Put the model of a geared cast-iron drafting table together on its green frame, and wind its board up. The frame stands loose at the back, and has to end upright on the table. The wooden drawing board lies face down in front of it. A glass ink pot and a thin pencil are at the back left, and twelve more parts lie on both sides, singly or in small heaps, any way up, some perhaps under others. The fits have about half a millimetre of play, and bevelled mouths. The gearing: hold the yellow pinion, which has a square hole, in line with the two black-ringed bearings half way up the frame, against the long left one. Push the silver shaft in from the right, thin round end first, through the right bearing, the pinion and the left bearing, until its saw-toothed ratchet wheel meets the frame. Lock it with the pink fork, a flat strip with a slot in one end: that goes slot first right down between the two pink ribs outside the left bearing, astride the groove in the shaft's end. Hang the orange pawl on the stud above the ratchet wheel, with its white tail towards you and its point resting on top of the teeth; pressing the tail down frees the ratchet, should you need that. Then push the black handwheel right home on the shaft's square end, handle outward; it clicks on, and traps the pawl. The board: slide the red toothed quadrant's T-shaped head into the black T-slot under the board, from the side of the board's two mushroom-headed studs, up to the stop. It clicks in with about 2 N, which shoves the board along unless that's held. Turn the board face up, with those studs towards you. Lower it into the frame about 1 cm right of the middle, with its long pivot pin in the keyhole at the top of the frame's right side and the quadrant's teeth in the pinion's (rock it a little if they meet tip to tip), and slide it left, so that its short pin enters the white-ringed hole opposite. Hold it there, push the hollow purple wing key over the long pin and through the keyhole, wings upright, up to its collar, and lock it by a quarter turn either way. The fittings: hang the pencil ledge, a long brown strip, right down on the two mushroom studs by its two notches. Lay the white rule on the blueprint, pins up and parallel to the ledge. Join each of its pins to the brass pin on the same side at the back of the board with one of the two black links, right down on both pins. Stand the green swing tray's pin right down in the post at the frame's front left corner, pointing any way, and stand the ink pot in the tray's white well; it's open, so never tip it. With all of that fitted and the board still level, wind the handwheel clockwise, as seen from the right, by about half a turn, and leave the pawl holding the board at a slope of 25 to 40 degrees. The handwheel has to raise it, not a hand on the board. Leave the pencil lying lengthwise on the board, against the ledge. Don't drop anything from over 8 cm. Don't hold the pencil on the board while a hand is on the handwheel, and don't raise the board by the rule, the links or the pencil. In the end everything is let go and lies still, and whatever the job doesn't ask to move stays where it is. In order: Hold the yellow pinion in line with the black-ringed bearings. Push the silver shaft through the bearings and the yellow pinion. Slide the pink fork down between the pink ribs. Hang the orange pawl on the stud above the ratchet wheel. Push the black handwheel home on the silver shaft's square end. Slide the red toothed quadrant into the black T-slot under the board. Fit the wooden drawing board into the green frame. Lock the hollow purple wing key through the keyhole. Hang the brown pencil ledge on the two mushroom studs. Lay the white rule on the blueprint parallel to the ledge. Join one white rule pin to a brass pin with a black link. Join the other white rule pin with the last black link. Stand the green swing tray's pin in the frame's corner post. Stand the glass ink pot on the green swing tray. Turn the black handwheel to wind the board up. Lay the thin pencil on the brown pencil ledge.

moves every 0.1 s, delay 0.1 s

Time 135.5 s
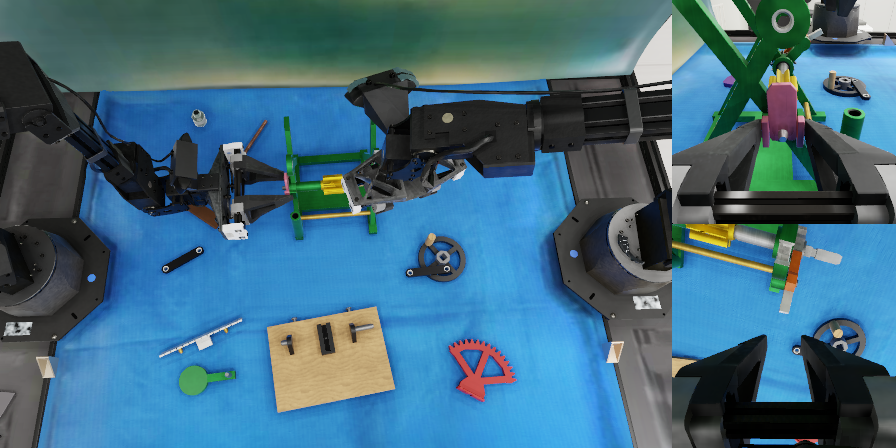C569 R519655320495599513592499540025 L483670334600499508508501400030

R498503481500476498500
R499504480499476498500
R500505481499476499500
R500505481499476499505
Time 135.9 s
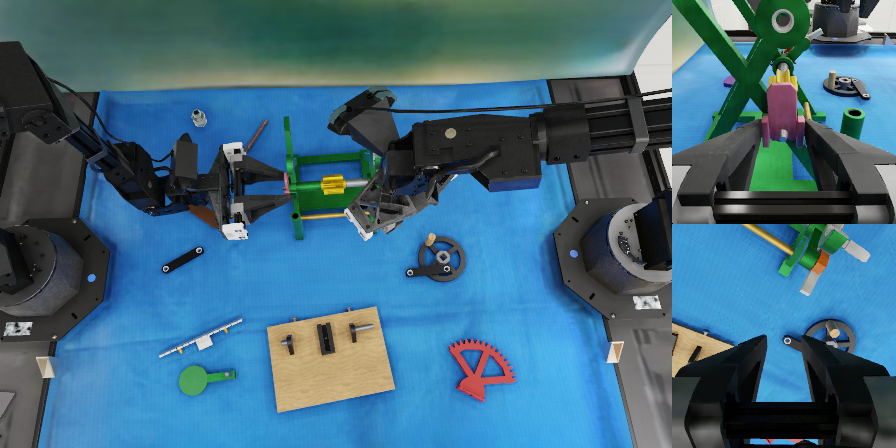C569 R520656314495599511576497564025 L483670334600499508508501400030

R500505481500476498505
R501506482500477498500
R502508482499477498500
R503511483499476498500
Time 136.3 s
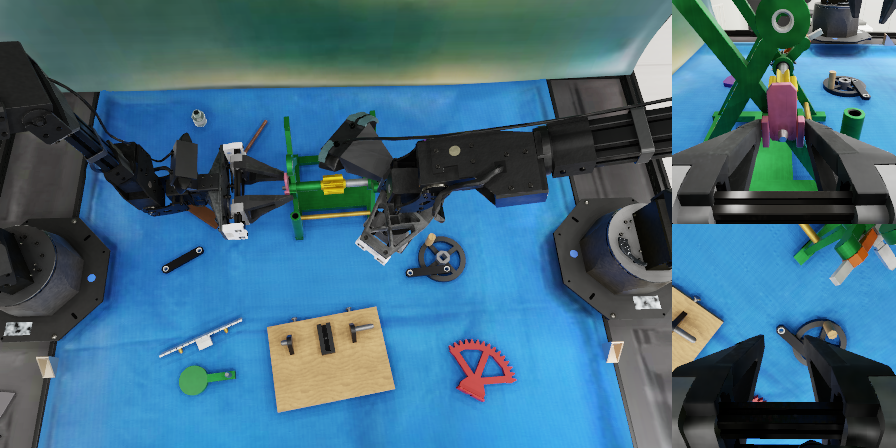C569 R521658309494599510555495583029 L483670334600499508508501400030

R504513484499476498500
R506516485500477498500
R508519486500477498500
R511525487499476497500
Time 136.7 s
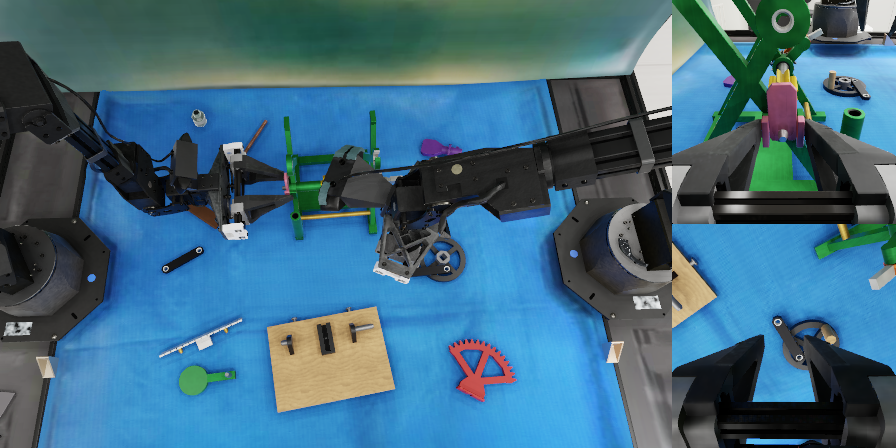C569 R524663305495600508529494595029 L483670334600499508508501400030

R512527489499478497500
R508520492499485498500
R508519493499488497500
R509519494499489497500
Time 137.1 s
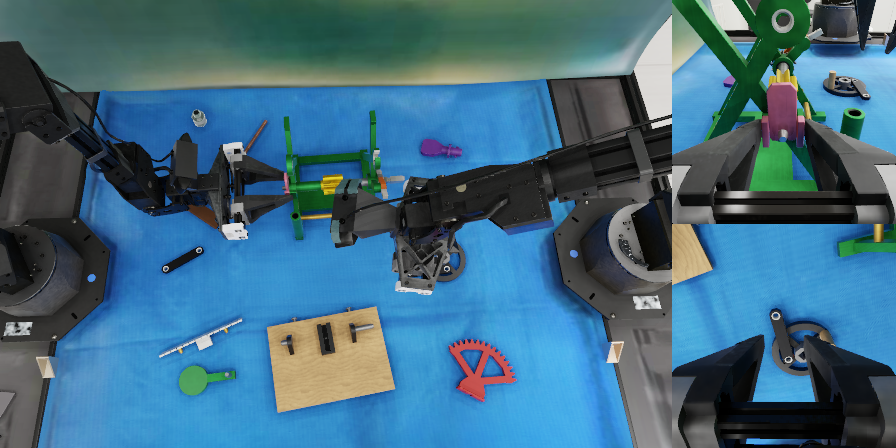C569 R528669304496600507508494599029 L483670334600499508508501400030

R509520493499490497500
R507518493500491497500
R506515494500492498500
R506513495499493498500
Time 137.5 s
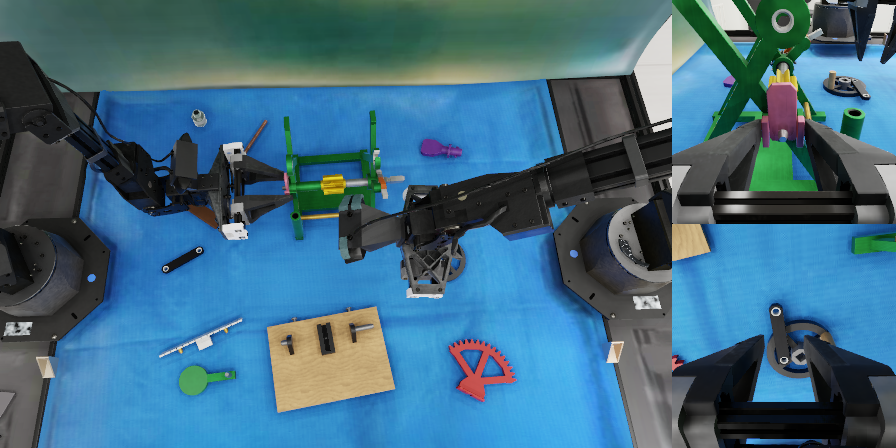C569 R531674303497600506498494600029 L483670334600499508508501400030

R505512495499493498500
R505512495500494498500
R505512495500494498500
R505511495500495498500
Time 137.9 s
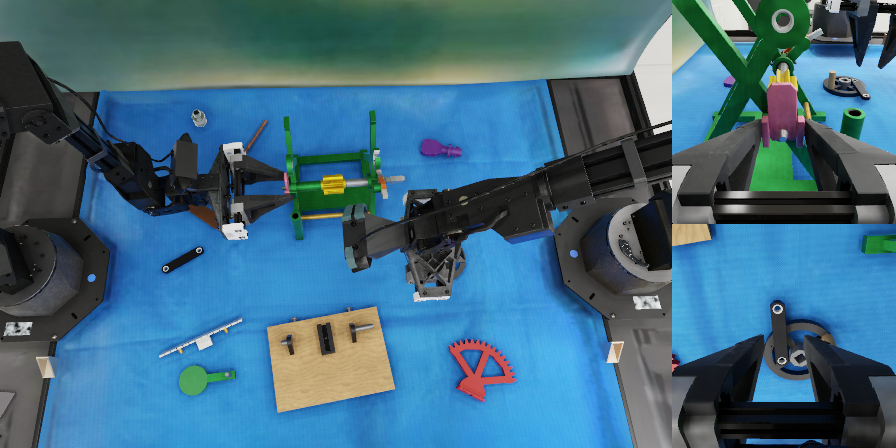C569 R532676303498600506492494600029 L483670334600499508508501400030

R503509496500497498500
R502507497
R501505497
R501505497
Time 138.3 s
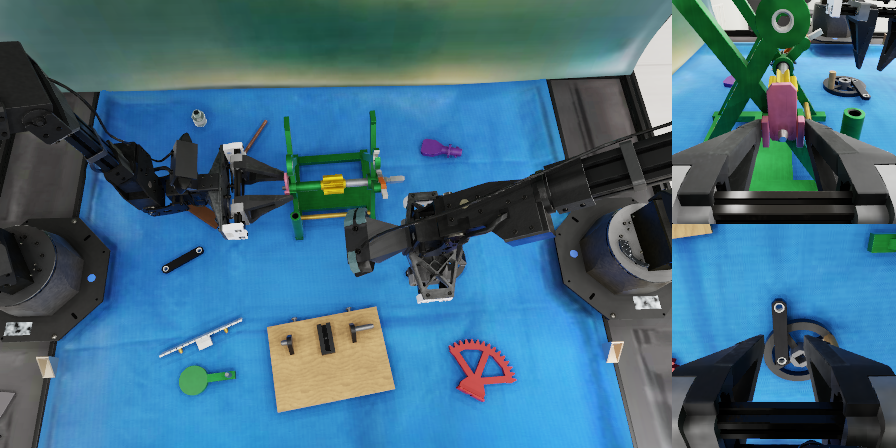C569 R533677303498600506491494599029 L483670334600499508508501400030

R501505497
R501504497
R500503498
R500502499
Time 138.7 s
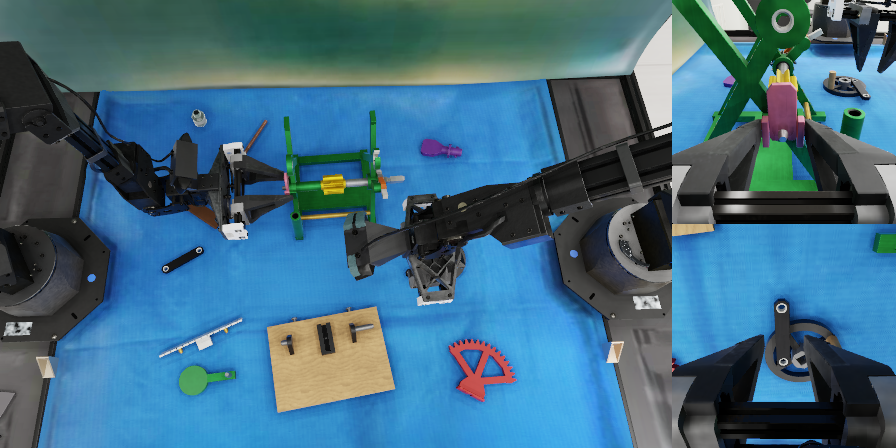C569 R533678302499600506490494599029 L483670334600499508508501400030

hold
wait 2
R501509500498499499500
R501516501497499499500
R501515501497500499500
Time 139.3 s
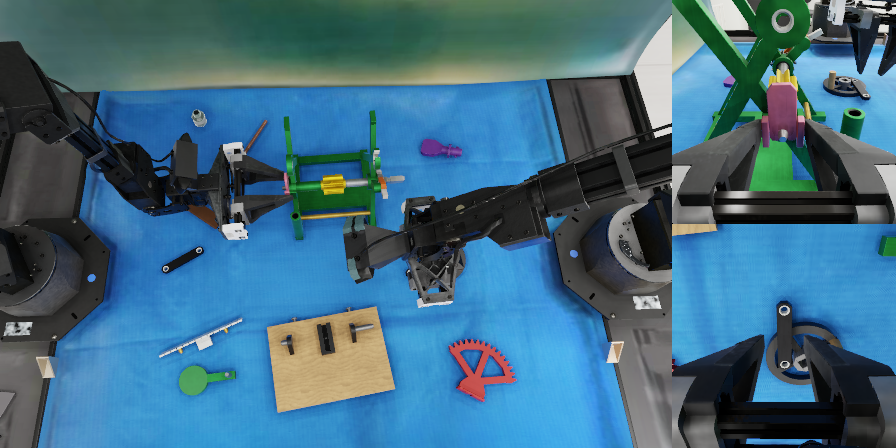C569 R533681301500600504487496599029 L483670334600499508508501400030

R500514503498502499493
R501513503499502499493
R501513502
R501510502
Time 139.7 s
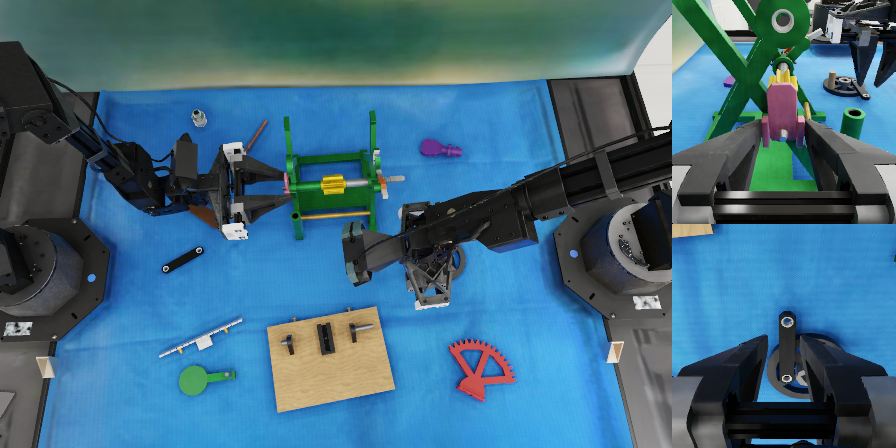C569 R533686302501600503487497599023 L483670334600499508508501400030

R501509503
R500508502
R500508503
R501509503
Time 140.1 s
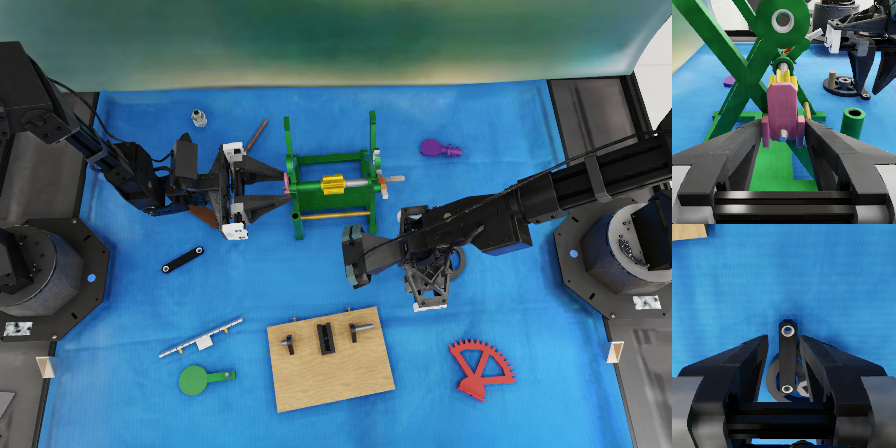C569 R533689302501600503487497599023 L483670334600499508508501400030

R501506503
R501503502
R501501503
R501500502
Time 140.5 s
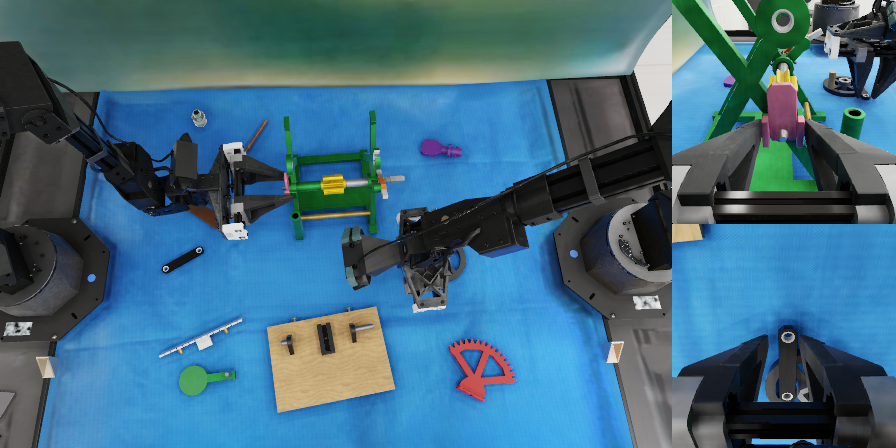C569 R533690302501600503487497599023 L483670334600499508508501400030

R501500503
R501500502
R500500502
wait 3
R499500500499500500482
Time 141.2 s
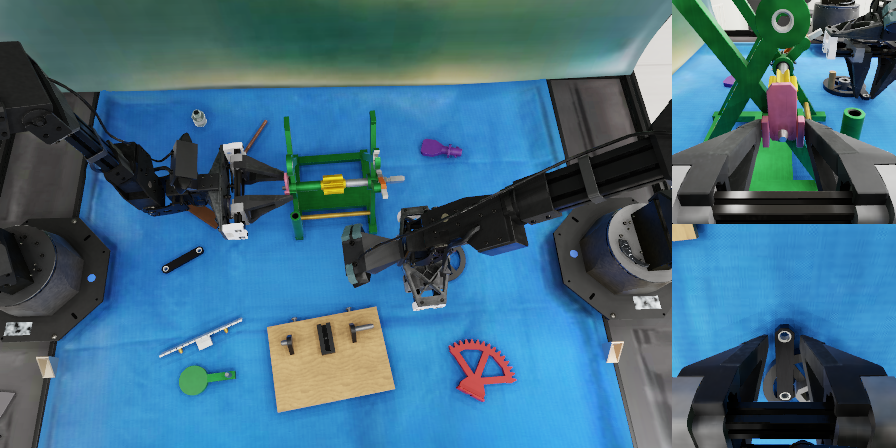C569 R533690302501600503488497599023 L483670334600499508508501400030

R500500500499500500482
R500500500499500500492
R500500500500500500492
R500500500500500500492
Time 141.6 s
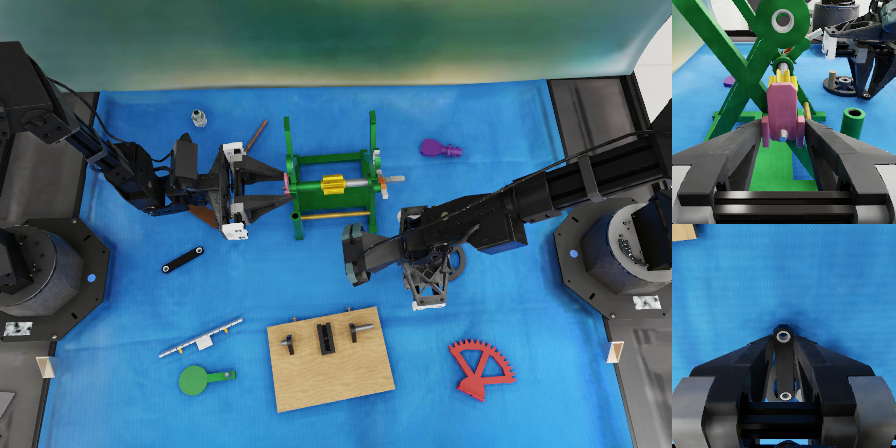C569 R533690302501600502489498599013 L483670334600499508508501400030

hold
R500489500
R500478500
R498470500501499501490
